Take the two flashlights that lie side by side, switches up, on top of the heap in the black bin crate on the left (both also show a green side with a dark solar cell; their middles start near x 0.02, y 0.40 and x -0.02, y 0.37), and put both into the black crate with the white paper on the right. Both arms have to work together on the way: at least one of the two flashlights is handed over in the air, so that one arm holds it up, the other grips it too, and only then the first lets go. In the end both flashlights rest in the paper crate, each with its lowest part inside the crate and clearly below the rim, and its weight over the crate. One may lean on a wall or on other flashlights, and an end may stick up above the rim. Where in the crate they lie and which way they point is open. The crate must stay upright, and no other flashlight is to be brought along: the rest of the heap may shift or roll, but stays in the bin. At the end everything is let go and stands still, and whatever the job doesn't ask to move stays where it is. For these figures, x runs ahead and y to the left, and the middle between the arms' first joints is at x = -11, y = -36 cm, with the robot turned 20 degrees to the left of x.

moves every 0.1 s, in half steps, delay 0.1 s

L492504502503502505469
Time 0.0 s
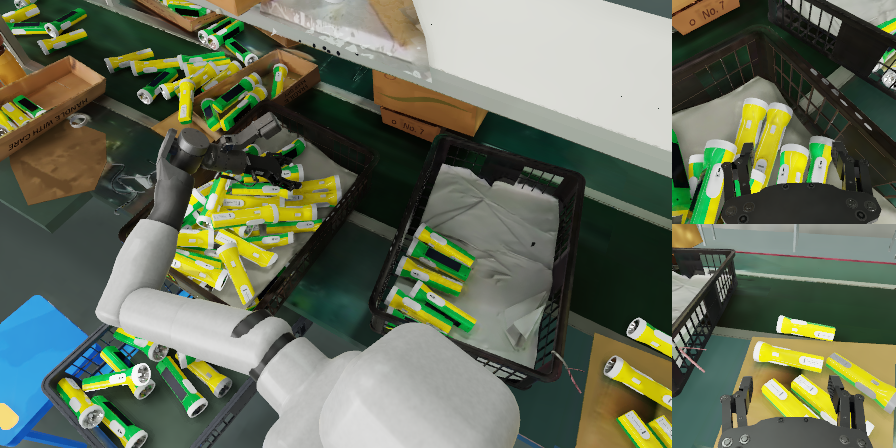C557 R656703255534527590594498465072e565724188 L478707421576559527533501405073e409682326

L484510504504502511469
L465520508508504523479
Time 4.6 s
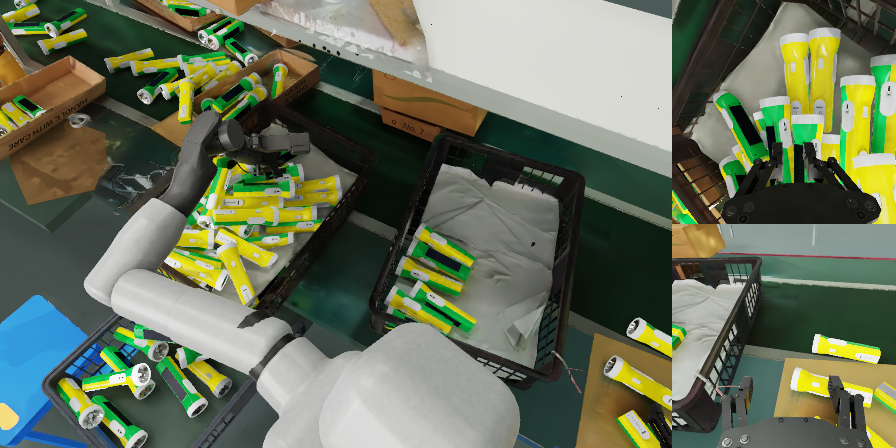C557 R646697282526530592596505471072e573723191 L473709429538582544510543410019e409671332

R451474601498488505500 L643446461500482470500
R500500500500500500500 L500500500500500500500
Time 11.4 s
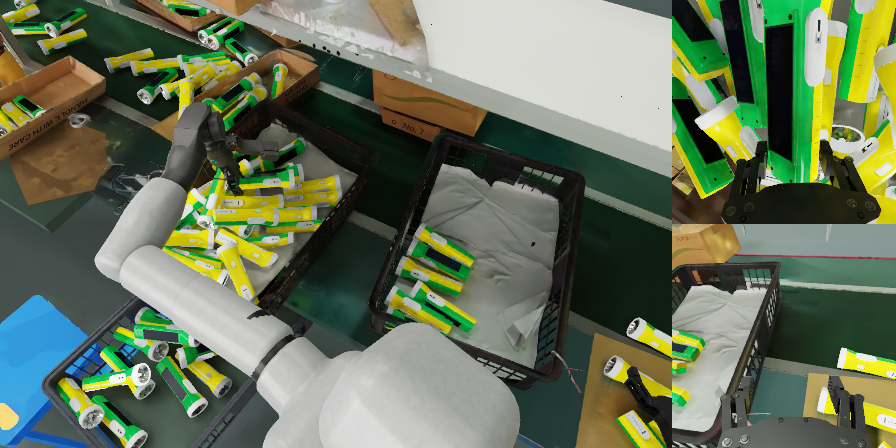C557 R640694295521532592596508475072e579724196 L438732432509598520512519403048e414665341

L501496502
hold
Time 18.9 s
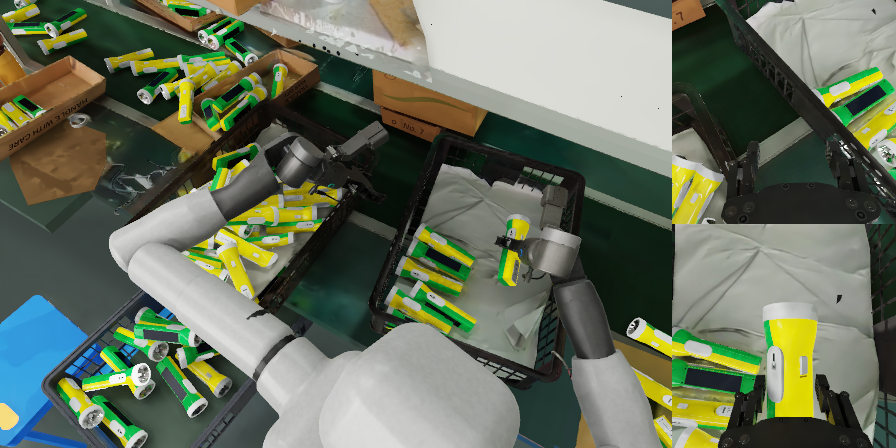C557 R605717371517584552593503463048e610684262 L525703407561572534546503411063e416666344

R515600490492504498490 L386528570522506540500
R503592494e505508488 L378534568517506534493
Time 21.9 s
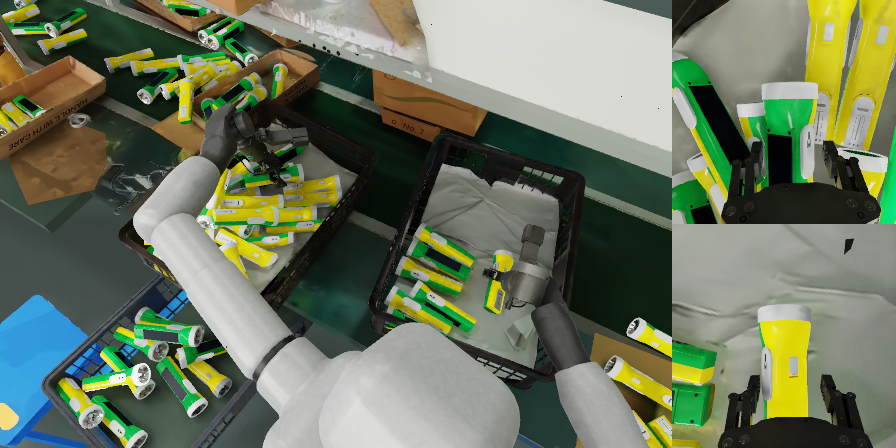C557 R608751370520586547592500461060e610689260 L465743447531592523522517404057e429660356

R496504497 L499508507501500502462
R496502497 L500500504501500502462
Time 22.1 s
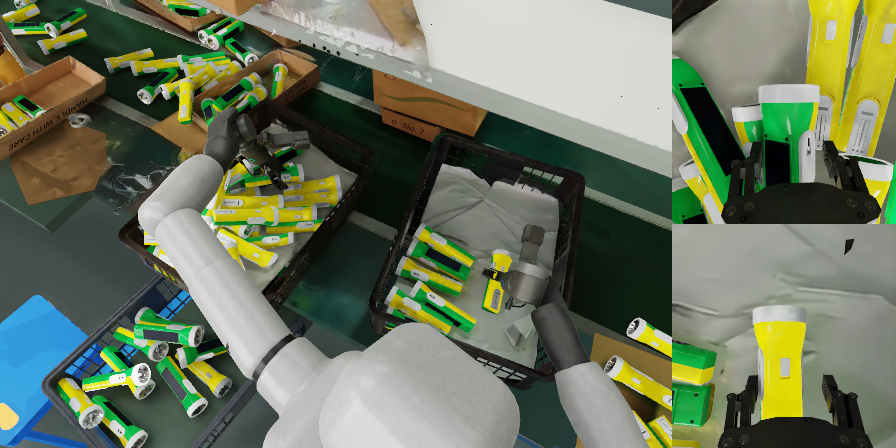C557 R608751370520586547592500461062e610689260 L466745448531592524522517404049e431658358

L500500500500500500471
L503498501500500500471
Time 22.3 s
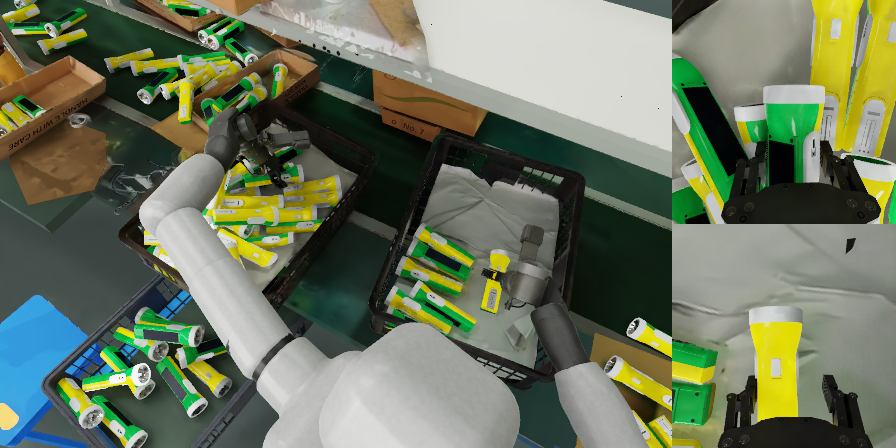C557 R608751370520586547592500461062e610689260 L466745448531592524522517404049e431658358

L503498501500500500471
hold
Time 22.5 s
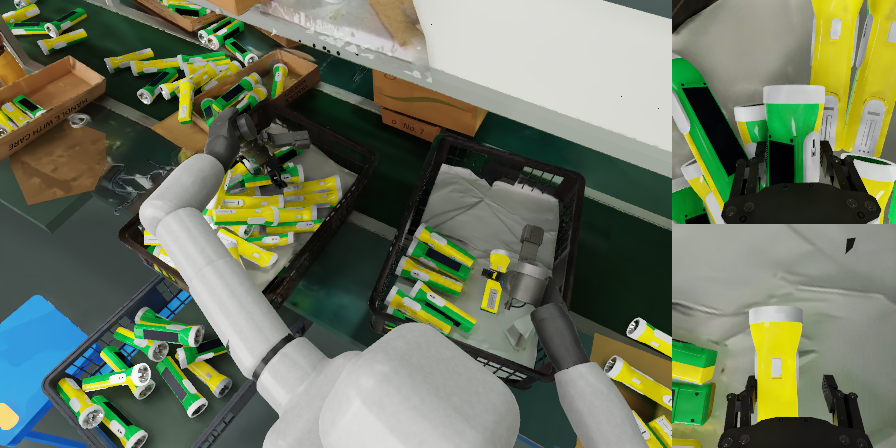C557 R608751369520586547592500461062e610689259 L466745448530592523522517404049e431658358

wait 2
R499484498 L500486500
R499466498 L500476500
R499422498 L506442503
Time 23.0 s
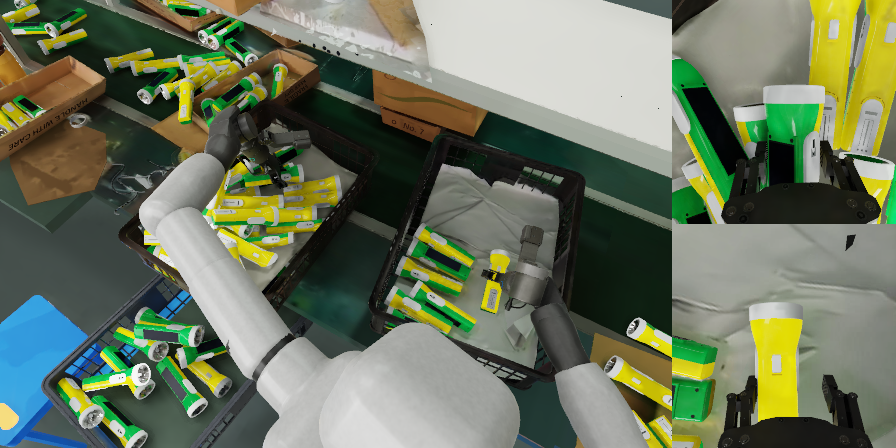C557 R608749368520587546592500461062e610689259 L466743448530593523521517404049e430658357

R498384497 L512414505
R501354493 L531380503507496492490
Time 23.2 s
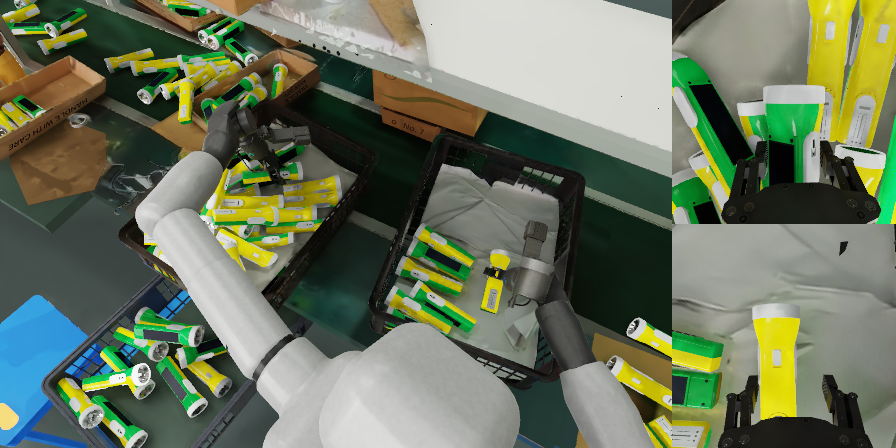C557 R607739367520587545592500461062e612685259 L466736448529593522521517404049e429657356

R500344488 L540364498510494490490
R523352462513496495500 L566370475522490481490
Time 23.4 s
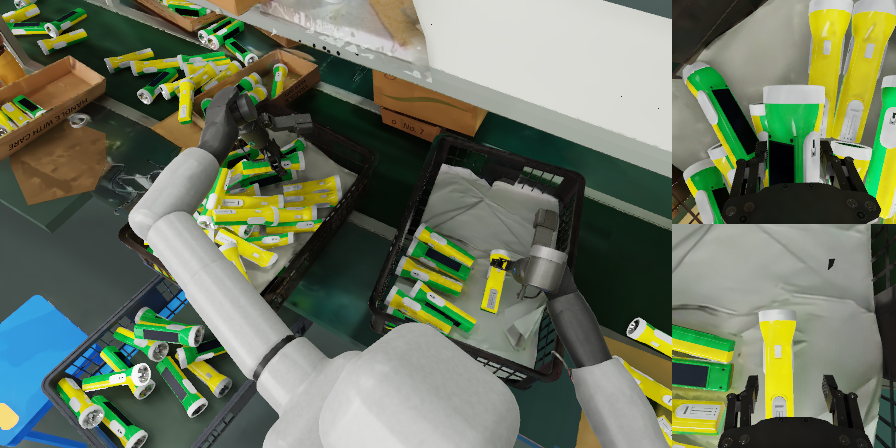C557 R607725365519587545592500461062e615681258 L469724447530592525524518405049e425658353

R538366437521490493500 L584384458532486475490
R563408403527488492500e567464353 L591414438537484472490
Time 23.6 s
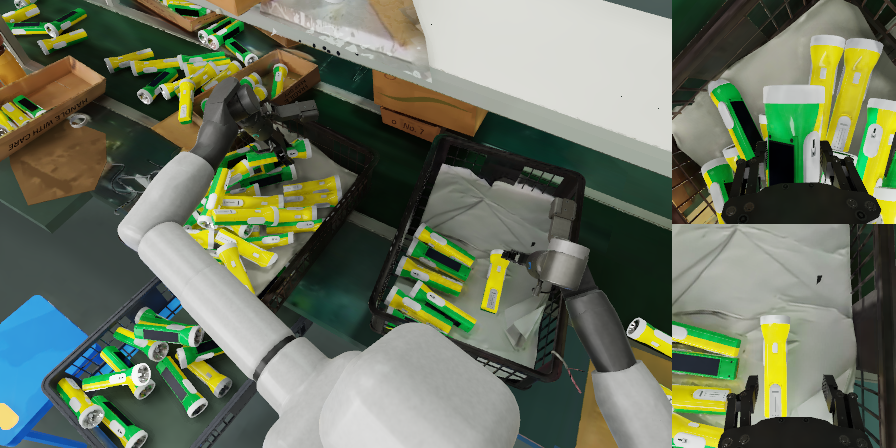C557 R611712359520583552593500464062e620676250 L476713443534587536531526409049e420664347

R570432390533484489500e552480318 L591430433542482472490
R576460385530486488500 L596442426539482471490
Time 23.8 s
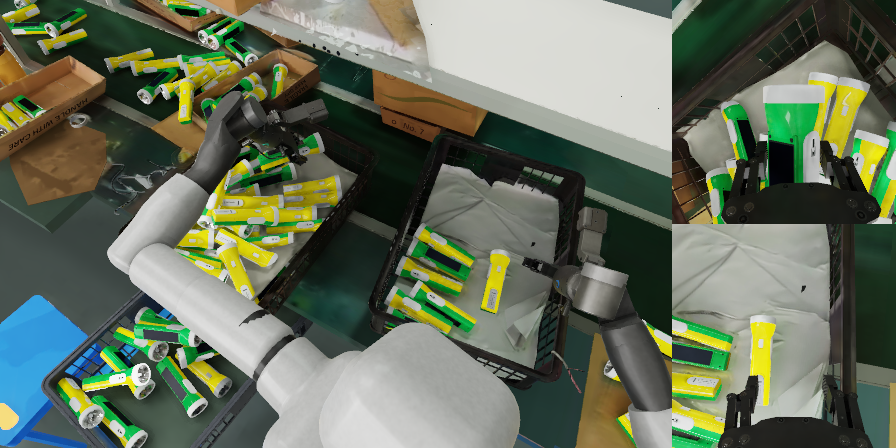C557 R616705352519578560595501468062e624675238 L483707439538579548538534414049e416670342

R562470393527486492500 L601442426536482471490
R542482424518490495500 L615450431528482473490
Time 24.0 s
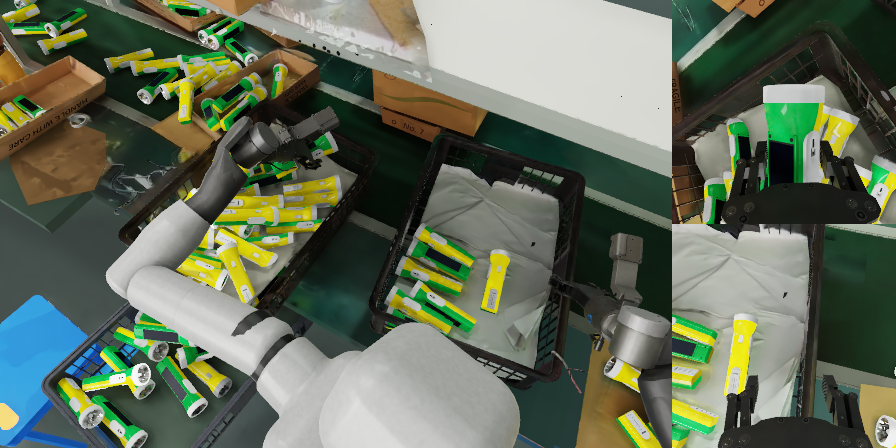C557 R624701341519570569596500473062e626675220 L492701433541568561549541423049e414679336

R528488452510494497500 L628454438522482474490
R508494482506496499500 L643460453512484477490
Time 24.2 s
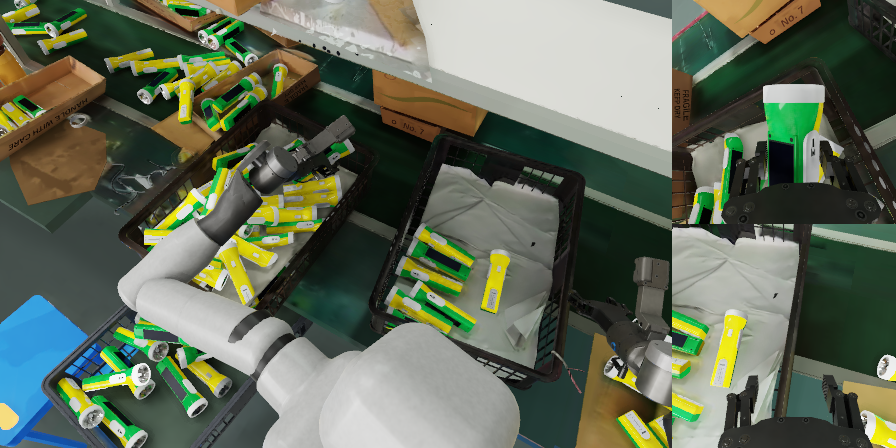C557 R628700333518566573597500476062e625675208 L503697426541559570558543431049e417687335

R505498493 L652466464504484475490
L657478481493482479490e625520602
